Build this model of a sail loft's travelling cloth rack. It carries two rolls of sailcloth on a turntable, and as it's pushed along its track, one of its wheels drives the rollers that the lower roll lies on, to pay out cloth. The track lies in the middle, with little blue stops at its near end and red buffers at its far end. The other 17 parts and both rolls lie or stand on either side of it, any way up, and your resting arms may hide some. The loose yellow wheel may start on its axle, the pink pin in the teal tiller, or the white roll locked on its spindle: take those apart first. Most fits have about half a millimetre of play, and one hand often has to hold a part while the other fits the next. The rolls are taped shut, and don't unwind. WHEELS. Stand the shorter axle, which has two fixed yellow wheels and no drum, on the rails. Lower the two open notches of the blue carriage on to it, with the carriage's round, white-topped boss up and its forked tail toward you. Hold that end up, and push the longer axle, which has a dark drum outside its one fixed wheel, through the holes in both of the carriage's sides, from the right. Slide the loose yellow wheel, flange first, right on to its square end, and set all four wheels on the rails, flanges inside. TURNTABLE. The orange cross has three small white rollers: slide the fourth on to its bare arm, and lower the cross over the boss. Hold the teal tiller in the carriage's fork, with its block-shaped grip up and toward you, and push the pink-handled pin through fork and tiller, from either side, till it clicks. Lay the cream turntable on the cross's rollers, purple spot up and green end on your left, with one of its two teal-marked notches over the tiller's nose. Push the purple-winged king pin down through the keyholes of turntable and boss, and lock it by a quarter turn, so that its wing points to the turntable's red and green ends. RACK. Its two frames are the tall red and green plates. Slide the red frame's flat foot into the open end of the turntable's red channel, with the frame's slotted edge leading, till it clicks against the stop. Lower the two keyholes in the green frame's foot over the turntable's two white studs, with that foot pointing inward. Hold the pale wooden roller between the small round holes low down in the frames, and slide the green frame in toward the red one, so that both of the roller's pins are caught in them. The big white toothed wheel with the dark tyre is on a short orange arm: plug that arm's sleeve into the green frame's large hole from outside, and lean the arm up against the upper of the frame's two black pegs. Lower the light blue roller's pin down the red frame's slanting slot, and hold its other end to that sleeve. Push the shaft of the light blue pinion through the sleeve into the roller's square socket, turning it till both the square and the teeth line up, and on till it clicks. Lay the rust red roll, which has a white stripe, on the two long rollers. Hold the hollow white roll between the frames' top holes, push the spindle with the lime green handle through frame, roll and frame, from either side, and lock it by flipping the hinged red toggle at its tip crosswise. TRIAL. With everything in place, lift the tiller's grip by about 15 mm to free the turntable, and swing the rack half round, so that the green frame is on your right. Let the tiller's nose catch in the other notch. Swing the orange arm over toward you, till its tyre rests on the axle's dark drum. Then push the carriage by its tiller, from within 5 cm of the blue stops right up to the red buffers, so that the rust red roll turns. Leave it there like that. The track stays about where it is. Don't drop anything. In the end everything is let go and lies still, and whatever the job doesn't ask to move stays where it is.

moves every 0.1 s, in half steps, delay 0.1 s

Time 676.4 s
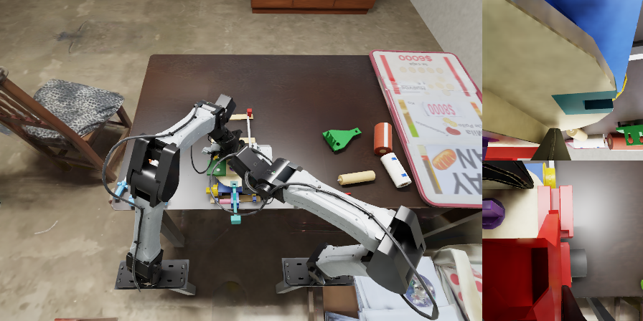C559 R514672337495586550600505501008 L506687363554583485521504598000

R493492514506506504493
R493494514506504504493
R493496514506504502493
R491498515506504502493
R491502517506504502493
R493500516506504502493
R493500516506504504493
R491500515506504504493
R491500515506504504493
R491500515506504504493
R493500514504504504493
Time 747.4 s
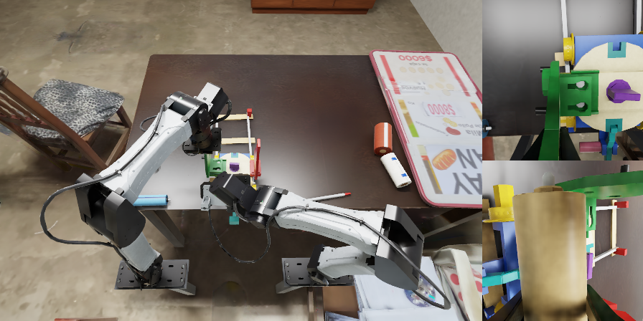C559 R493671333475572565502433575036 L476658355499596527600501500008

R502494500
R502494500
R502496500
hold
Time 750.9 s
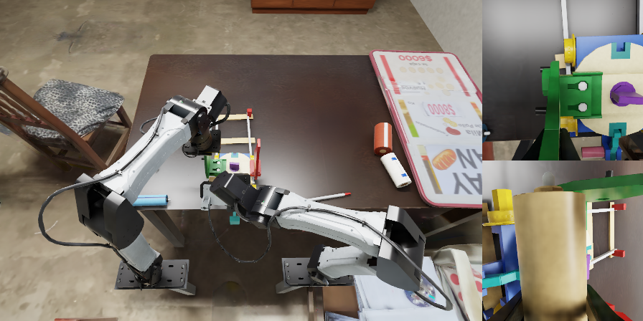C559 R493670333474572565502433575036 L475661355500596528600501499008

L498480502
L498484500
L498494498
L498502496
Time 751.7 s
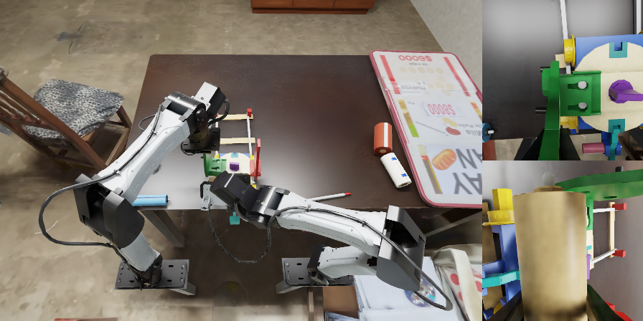C559 R493670333474572565502433575036 L475659356500596528600501498008

L504498498500496500493
L506498494500494500493
L506500494
L504500496
L504500498
L504500496
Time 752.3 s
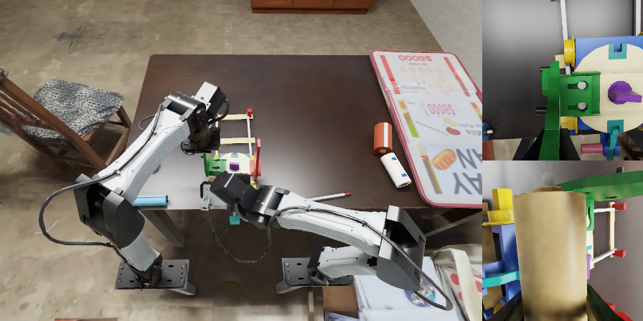C559 R493670333474572565502433575036 L475658356500596528600500499008

L504500496
L504500496
L504500498
L504500498
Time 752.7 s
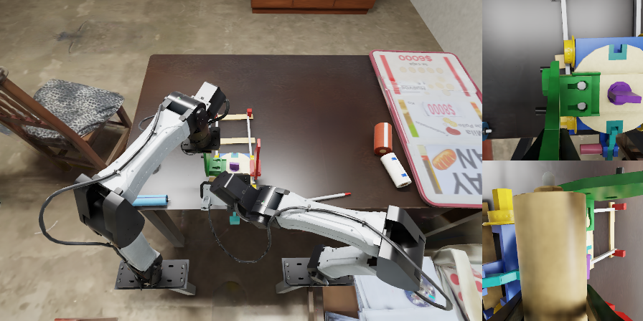C559 R493670333474572565502433575036 L475658356500596528600500501008

hold
hold
hold
hold
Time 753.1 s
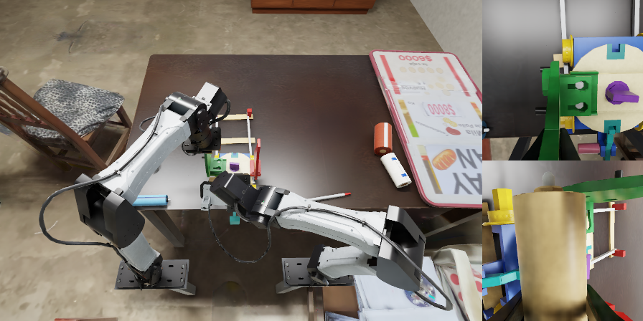C559 R493670333474572565502433575036 L476658355500596528600499501008

hold
hold
L498500500
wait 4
L498504500
L498508500
L498512500
L496518498
L494520498
L492518503
L498510504
L500510502
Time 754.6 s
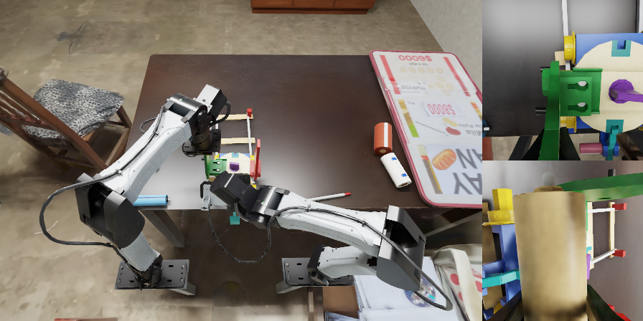C559 R493670333474572565502433575036 L476660355500596527600500501008

L500510500
L500510500
L498514502
L494518502
L496518502
L496516504
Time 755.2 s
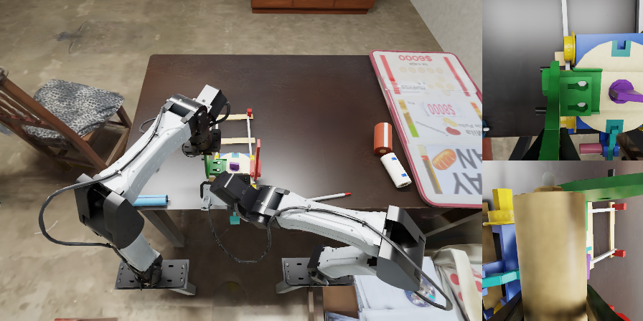C559 R493670333474572565502433575036 L475660355500596527600500501008

L496516504
L496516504
L496516504
L496516504
L496516504
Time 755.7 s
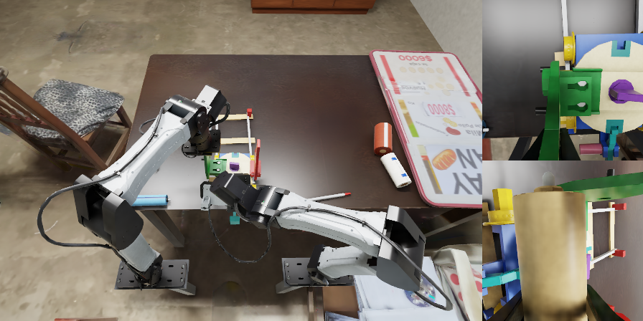C559 R493670333474572565502433575036 L475660355500596528600500501008

L498516504
L498516504
L498516504
L498516504
L500516504
L500516504
L498504504
L498492506498502502493
L499490508498504502493
L499486510498506502493
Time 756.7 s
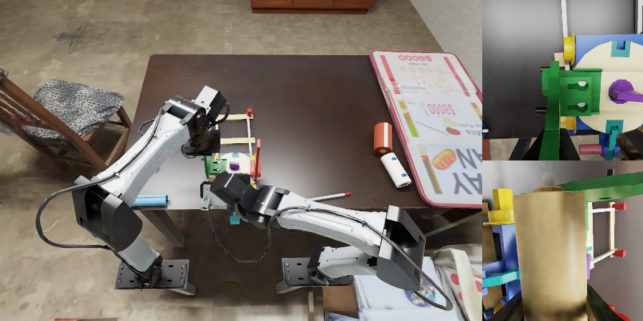C559 R493670333474572565502433575036 L475660355500596528600500500008

L499488508
L498488504
L498486502
L498484502
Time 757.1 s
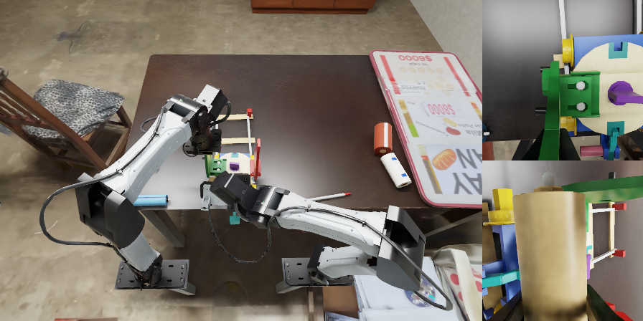C559 R493670333474572565502433575036 L476660356500596528600500498008

L498484504
L498484504
L498488502
L496496500
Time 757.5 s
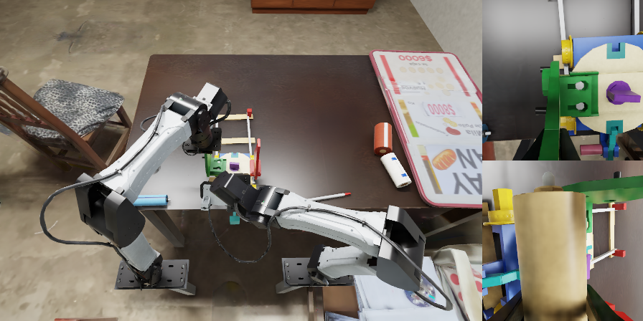C559 R493670333474572565502433575036 L476658356501596529600500498008

L496500498
hold
hold
hold
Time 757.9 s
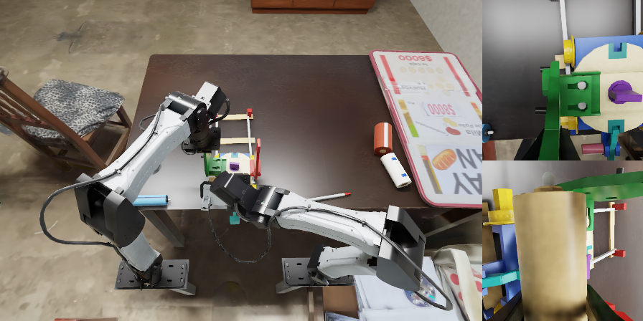C559 R493670333474572565502433575036 L475659356500596528600501498008

hold
L504502500
L506504498500498500493
L506508498500496500493
L506510496
L504510496
L502510496
L502510496
L502510496
L502510496
L502510496
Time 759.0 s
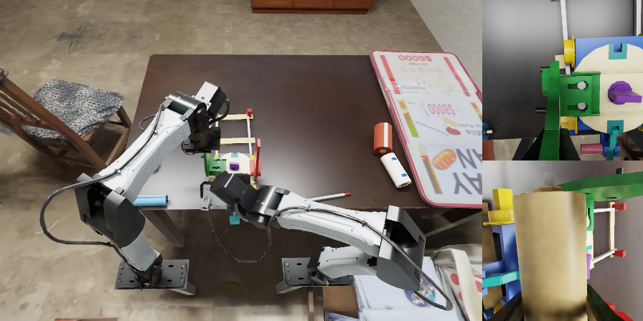C559 R493670333474572565502433575036 L475659356500596527600501500008

L502506498
hold
L502498504
L500498504
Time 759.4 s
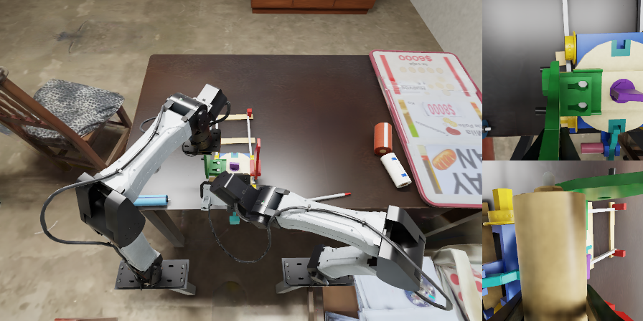C559 R493670333474572565502433575036 L475660355499596527600501500008

hold
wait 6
L502500500502498498493
hold
L502502500
